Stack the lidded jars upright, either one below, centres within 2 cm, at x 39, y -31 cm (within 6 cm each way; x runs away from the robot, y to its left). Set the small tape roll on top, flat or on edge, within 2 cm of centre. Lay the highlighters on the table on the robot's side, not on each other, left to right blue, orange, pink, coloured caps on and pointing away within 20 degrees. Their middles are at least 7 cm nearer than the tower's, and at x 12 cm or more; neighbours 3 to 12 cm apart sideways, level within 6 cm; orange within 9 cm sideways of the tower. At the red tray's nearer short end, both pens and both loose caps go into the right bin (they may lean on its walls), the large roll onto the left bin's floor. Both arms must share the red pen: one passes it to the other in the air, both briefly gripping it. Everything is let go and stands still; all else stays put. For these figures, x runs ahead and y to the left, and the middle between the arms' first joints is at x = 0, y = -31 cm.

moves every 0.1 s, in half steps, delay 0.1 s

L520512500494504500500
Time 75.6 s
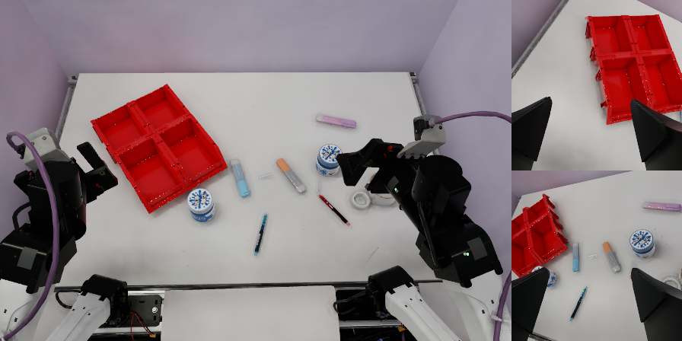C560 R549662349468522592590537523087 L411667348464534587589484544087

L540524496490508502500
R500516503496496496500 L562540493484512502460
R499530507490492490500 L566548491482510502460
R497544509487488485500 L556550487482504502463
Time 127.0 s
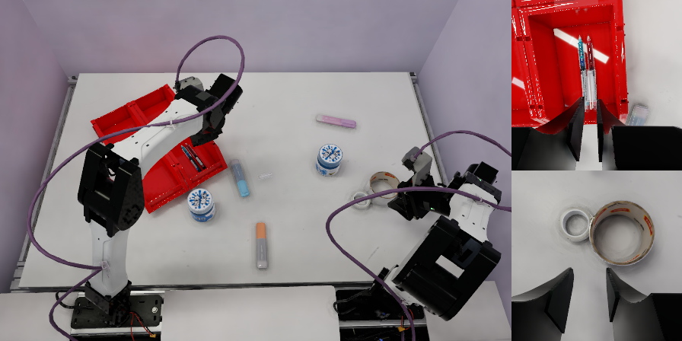C560 R587720354444560558572500569033 L459711398460577550585509552014

L478478534517492488490
L484474537517494488490
L499468535520498488490
L508470535522500488490
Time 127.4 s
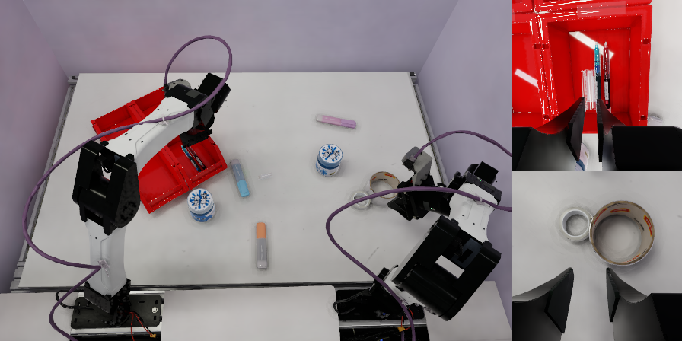C560 R587720354444560558572500569033 L452714398458579545582511556014

L509474534522500488490
L509476534521498490490
L506472537522498488490
L507472539524496490490
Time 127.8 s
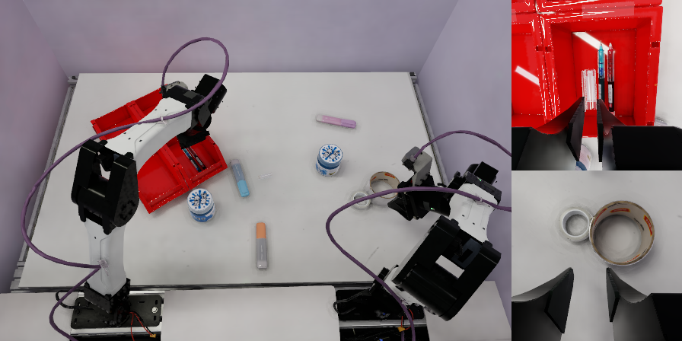C560 R587720354444560558572500569033 L451716398458579544581512557014

L508476538524496490490
L512474537524498490490
L515470536522500491490
L516468535522500491490
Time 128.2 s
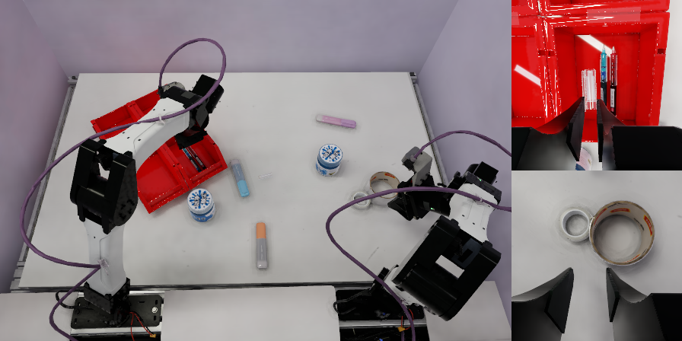C560 R587720354444560558572500569033 L449717398458580543581512558014

L518466536524500490490
L518466536524500490490
L518466536522500491490
L513466532520500491490
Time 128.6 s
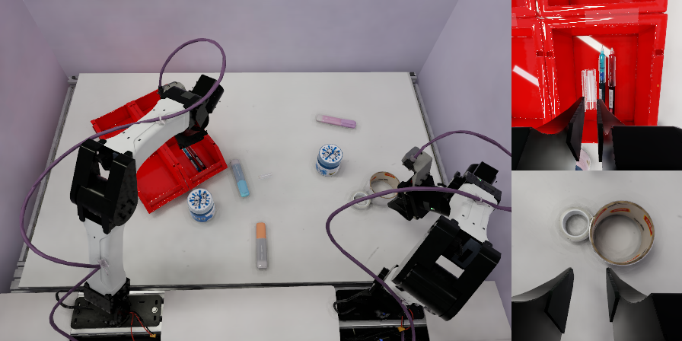C560 R587720354444560558572500569033 L450717399458579544581510558014

L512470525518500493490
L510474521514500494490
L506484514510500496490
L502498507
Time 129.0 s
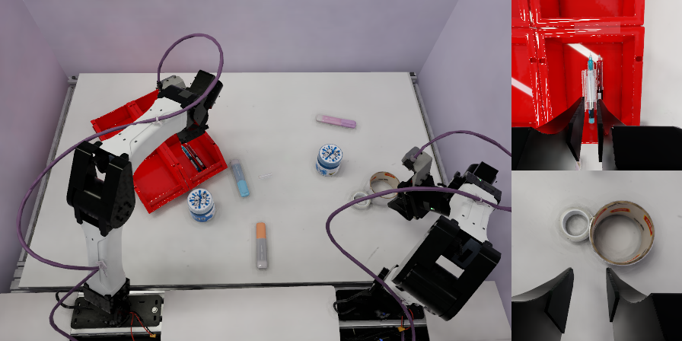C560 R587720354444560558572500569033 L451713402461577550581503558014

L500504503
L499506499
L497508497
L497508497
